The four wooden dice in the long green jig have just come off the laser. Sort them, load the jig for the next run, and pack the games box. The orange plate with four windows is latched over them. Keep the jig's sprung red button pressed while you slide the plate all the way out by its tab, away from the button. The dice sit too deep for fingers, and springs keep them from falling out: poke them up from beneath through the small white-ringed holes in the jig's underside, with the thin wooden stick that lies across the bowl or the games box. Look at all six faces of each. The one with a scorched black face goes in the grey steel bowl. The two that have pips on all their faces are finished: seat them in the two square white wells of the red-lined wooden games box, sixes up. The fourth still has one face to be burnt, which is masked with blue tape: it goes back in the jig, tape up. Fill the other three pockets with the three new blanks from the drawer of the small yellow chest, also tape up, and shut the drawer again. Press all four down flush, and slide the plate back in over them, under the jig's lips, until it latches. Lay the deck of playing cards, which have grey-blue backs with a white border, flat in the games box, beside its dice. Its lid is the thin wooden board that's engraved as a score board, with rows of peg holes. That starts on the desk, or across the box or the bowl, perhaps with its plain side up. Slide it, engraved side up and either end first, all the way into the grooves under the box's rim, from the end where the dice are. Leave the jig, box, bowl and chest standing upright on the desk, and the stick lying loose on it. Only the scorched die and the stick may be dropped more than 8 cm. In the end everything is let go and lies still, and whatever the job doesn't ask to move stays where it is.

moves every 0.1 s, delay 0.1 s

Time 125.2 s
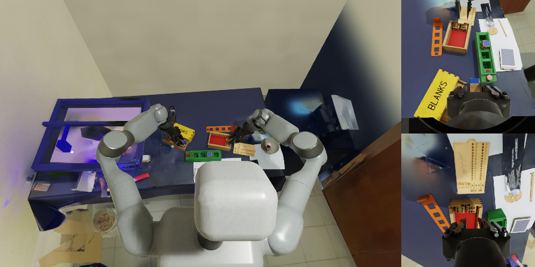C560 R542822419450586506482497402034e606705344 L476815412547588494497494400027e412707345

L532497471492492469490
L529501473493493471490
L527504475493493473490
L516514484495496483490e498537487
L504522493498498493490e505530493
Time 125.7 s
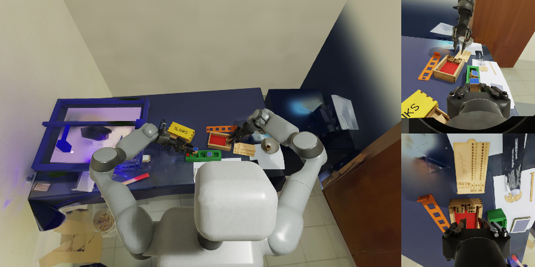C560 R542822419450586506482497402034e606705344 L492814399585552495504484401027e402723336

L501513501
L500505501
hold
hold
hold
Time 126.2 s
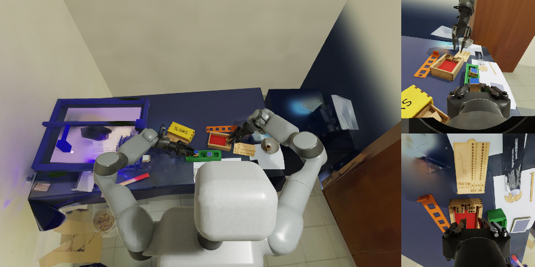C560 R542822419450586506482497402034e606705344 L492819399587549496505483402027e403730334

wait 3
L500505499
L499509499
L499512498499499501490
L498512499
L500508500
L501505501
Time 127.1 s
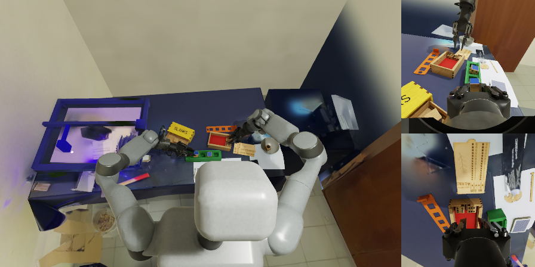C560 R542822419450586506482497402034e606705344 L492822399587549496506483402027e404732334

L502502503
L503502503
L503501503
L503501503
L502502502
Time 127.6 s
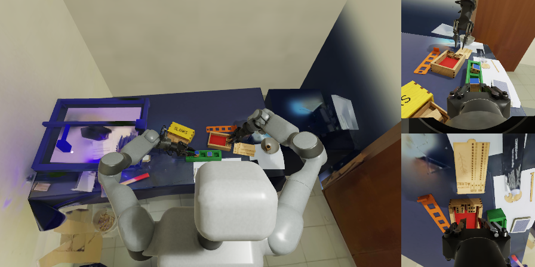C560 R542822419450586506482497402034e606705344 L493824400587550496506482402027e406733335

L501504500
L499504499503500498490
L498504498505500495490
L496505497505500494490
L496505497505499495490
